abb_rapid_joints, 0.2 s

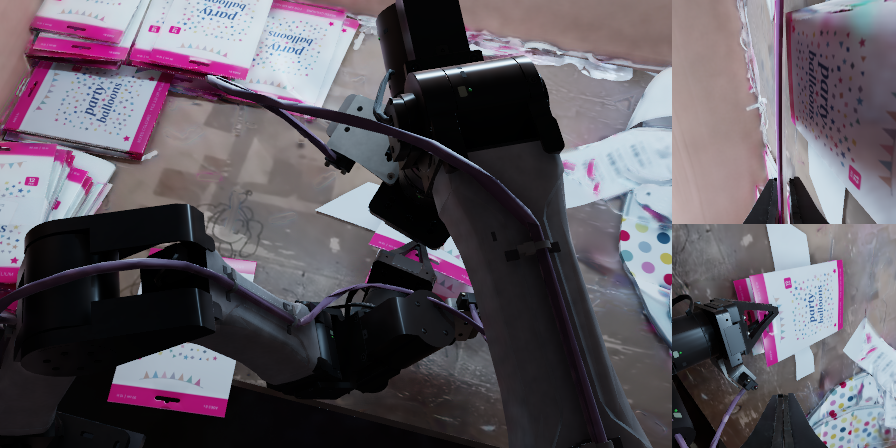R joints 26 80 88 -80 7 -48, 264 -124 269, 34 3 -94, 90 -31 31, 0. L joints -66 119 53 32 -52 64, 306 -125 73, 93 -14 -35, -34 9 -94, 5. Camera -78 -127 833, 46 12 -88, 25 -97 0
T_ROB_R: MoveAbsJ [25.7,79.6,88.2,-79.7,6.7,-47.8], vmax, fine, tool0;
T_ROB_R: g_MoveTo 0.0;
T_ROB_L: MoveAbsJ [-65.8,119.0,53.2,31.5,-52.2,64.0], vmax, fine, tool0;
T_ROB_L: g_MoveTo 4.7;

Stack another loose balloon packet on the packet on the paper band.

T_ROB_L: MoveAbsJ [-65.6,118.9,53.1,31.5,-51.8,63.8], vmax, fine, tool0;
T_ROB_L: g_MoveTo 19.6;
